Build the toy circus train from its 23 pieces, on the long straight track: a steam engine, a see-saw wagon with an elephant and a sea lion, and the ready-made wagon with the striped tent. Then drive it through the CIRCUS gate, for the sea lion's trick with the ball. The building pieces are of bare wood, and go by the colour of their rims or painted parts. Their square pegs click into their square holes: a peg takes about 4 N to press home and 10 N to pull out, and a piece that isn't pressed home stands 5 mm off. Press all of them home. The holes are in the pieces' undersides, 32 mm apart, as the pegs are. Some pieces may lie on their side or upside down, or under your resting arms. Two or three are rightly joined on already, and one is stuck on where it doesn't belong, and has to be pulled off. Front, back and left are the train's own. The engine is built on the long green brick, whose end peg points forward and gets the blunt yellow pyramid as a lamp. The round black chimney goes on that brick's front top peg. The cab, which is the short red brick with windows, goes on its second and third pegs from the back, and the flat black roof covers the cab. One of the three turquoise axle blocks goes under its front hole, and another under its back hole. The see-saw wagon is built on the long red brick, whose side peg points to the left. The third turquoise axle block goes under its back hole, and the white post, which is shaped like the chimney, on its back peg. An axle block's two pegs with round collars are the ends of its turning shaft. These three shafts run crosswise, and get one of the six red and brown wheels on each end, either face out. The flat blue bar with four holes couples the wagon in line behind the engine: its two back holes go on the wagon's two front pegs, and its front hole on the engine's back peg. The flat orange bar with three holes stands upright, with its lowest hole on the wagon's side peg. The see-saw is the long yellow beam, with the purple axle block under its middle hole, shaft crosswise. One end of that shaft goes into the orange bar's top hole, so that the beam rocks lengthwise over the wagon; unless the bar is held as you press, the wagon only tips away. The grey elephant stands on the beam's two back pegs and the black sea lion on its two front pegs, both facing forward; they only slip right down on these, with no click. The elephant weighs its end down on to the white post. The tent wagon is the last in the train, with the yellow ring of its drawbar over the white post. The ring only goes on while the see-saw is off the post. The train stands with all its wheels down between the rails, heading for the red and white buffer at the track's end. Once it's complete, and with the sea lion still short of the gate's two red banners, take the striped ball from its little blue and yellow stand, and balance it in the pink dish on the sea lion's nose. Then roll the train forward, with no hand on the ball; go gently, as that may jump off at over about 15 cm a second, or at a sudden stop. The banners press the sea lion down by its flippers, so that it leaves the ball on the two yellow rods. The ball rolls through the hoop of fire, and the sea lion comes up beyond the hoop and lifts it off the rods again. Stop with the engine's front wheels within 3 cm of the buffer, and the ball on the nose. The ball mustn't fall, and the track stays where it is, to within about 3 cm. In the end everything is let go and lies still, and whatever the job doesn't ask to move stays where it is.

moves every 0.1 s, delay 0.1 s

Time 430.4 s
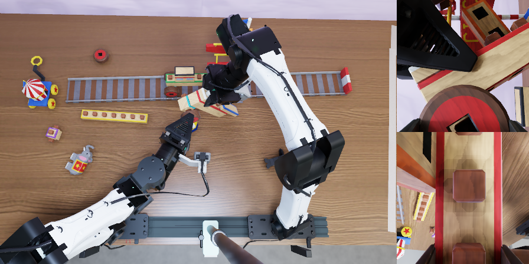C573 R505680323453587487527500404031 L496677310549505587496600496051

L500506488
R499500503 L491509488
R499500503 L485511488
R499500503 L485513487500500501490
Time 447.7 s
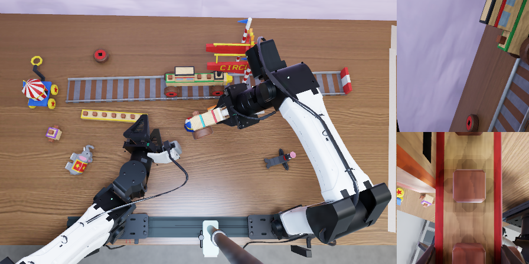C573 R512673308439579498534525409031 L467689311514521597530592476078

R501481484522490516490 L483506523491491485500
R500486488518492513490 L486498520495492487500
R499486486520491514490 L486499523494491486500
R497488485523490515490 L485502525493490485500
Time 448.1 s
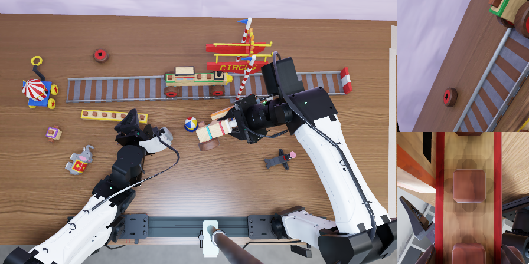C573 R514670302431573505536540415031 L460695317505531595542586470078

R498496481525488515490 L478505532491487483500
R497498480528487516490 L477507533490486482500
R492501487530485516490 L479508533490486482500
R489505491531484516490 L480508534490486482500
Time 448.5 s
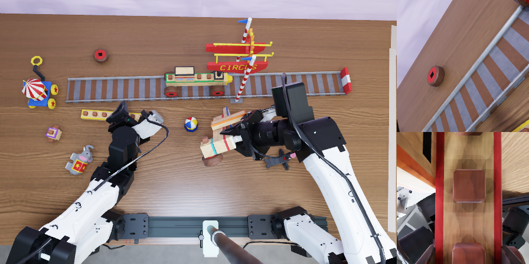C573 R516673294424564510538556426031 L452700326495541591558575469078

R486507498531484516490 L480509534489485482500
R484507502532483516490 L478510533488485482500
R483506506534483516490 L478511533488485482500
R481504509535483516490 L477512532487485483500
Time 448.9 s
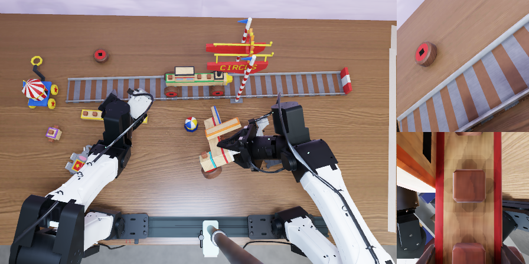C573 R514681290417555511539571442031 L444703337488552584575561473078

R480503510536482516490 L477513532486485483500
R479502511537482516490 L477513531485484483500
R479504512536482516490 L477512531485484483500
R479505510536482516490 L477513530484484483500
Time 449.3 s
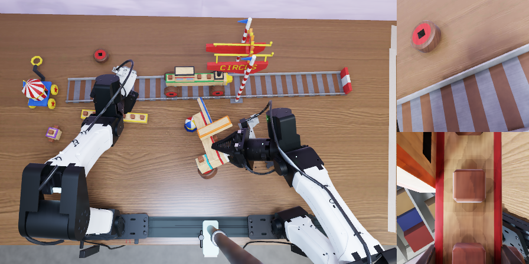C573 R510689291411544511538585463031 L436706349483564575587545481078

R483497508530485513490 L485511517488489488500
R484493507530486513490 L485511516487489488500
R484493506530486513490 L484511518486489487500
R486494503525487511490 L486507519488491489500
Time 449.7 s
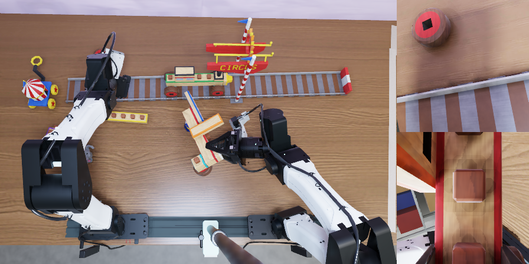C573 R506694294407536509534592482031 L430709358482574565594531490078

R487497501522488510490 L482506521488489489500
R488494501522489510490 L484507519486489488500
R490494499520490510490 L487506518488490489500
R492494497518491509490 L484509518487489488500
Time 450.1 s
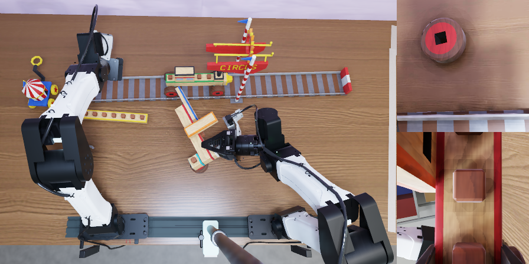C573 R504698296405531506531595495031 L424709369483580558598521499078

R492493497517491508490 L483512517485489487500
R493491497516492508490 L485511517486490489500
R494491496514493507490 L486515513486491489500
R496489496512494506490 L489518506485492490500
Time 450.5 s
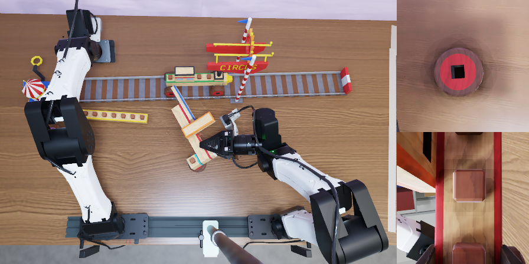C573 R502699296404528504528596502031 L418710380486585550599511509078

R496489495511494506490 L491518507486492490500
R496490494510494505490 L494521501487493491500
R496490494510495505490 L498523494488494493500
R497492495508496505490 L500522490489496494500
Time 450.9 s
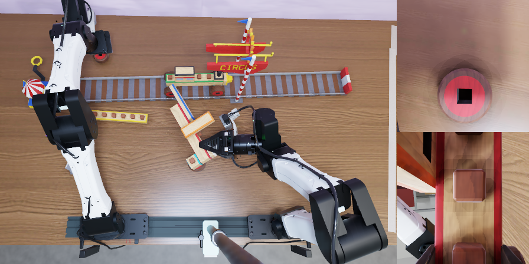C573 R502699296404526503526596505031 L415714386489590543599504517078

R498493498507497504490 L500518492491497495500
R499493501505498503490 L499514494493498496500
R499495502504499501490 L498512496495498497500
R500498502 L498512496495498497500
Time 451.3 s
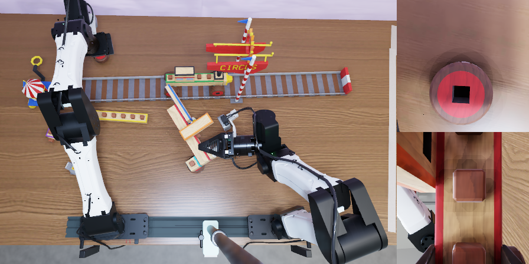C573 R501697295403522501522597512031 L415718386491592537598501520078

R500499503 L498512497496499498500
R500499503 L498511497496499498500
R500499502 L498509495496500498500
R500499502 L498506495496500499500
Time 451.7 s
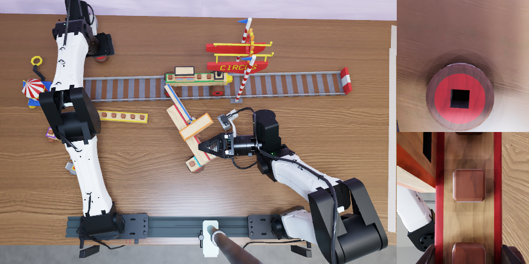C573 R501697295402522501522597513031 L415721386492593536598500521078

R500499502 L497505495497500499500
R500499502 L497504495497500499500
L497504495497500499500
L498504495497500499500
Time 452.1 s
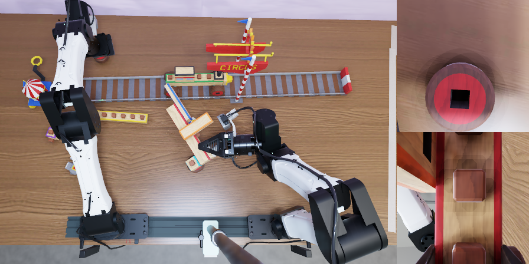C573 R501696295402522501522597513031 L415721386493593535598500521078

L499503497
L501502498
hold
hold
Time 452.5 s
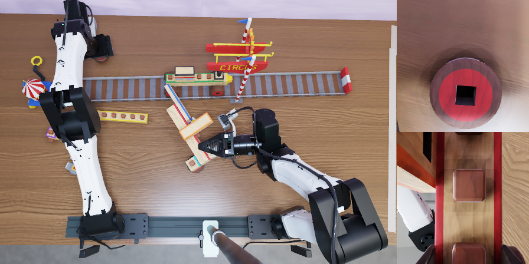C573 R501697295403522501522597512031 L414722385493594533598499522078

hold
hold
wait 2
L500504503
L500509505
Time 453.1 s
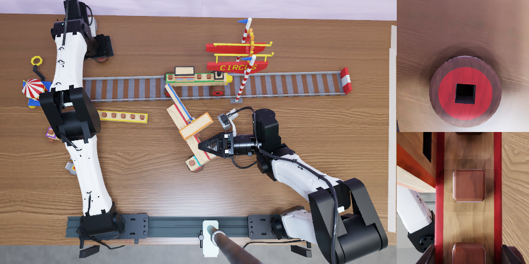C573 R501697295403523501523597513031 L414722385493594533598499522078

L500514506
L500517507
L499515507
L499511507
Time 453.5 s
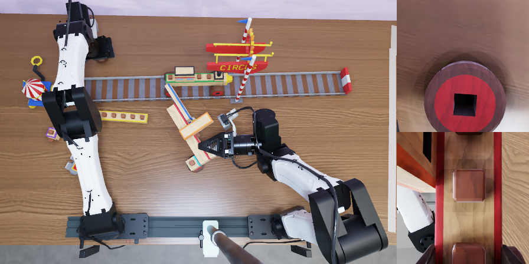C573 R501697295403523501523597513031 L414726386494595532598499522078

L499507507
L499506507
L499505507
L499507506
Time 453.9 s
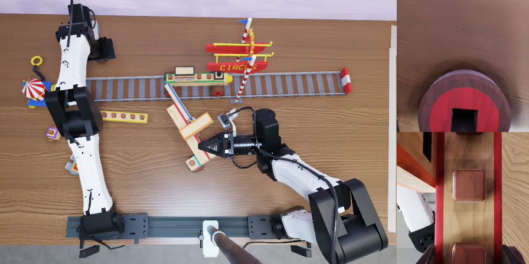C573 R501697295403523501523597513031 L414729387494595532598499522078

L499507506
L499505506
L499502505
L499500504
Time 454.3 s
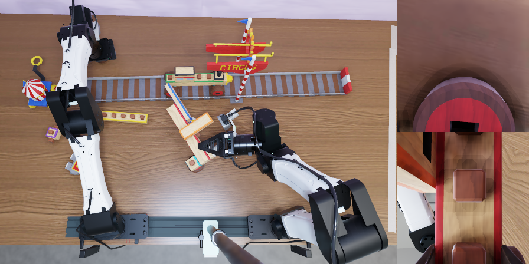C573 R501697295403523501523597513031 L414731388494595532598499522078

L499499504
L500499504
L500500503
L500501502
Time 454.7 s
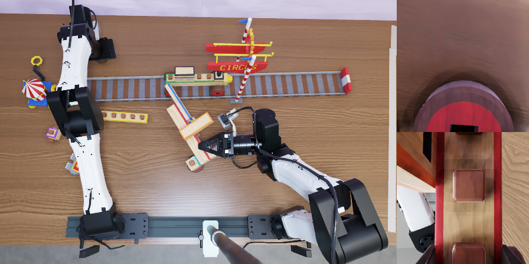C573 R501697295403523501523597513031 L414731388493594532598499522078

L500502501
L500502500
L500502499
L500502499
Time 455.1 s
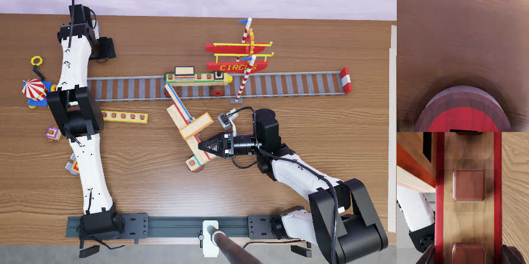C573 R501697295403523501523597513031 L414731389493594534598499522078

L500502499
L500502499
L500502499
hold
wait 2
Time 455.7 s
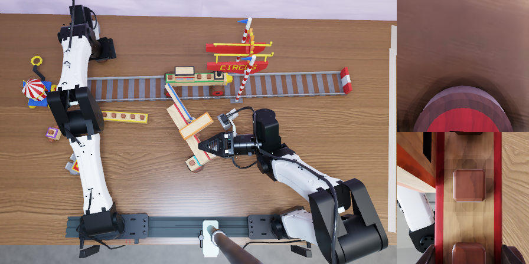C573 R501697295403523501523597513031 L414731389493594533598499522078

L500500499500500500460
L500500499500500500460
L500500499500500500460
L500499499500500500460
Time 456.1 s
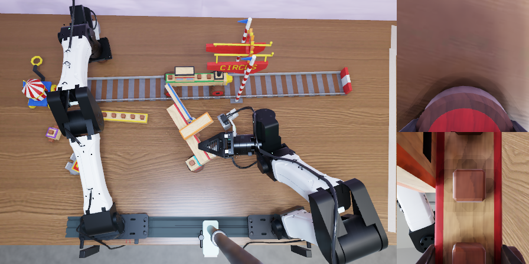C573 R501697295403523501523597513031 L414731389493594533598499522051

L500499499500500500460
L500499499500500500460
hold
hold
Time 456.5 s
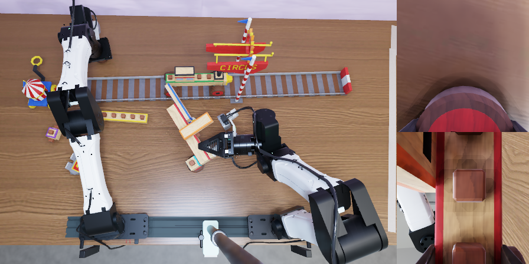C573 R501697295403523501523597513031 L414731389493594533598499522051

hold
hold
L500490499
L500480499
